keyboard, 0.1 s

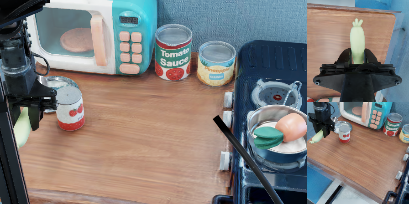R -184 501 523, -2 100 0, -99 -2 11, 21. Camera 590, 0 67 74, 100 0 0

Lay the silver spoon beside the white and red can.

> f10 x21
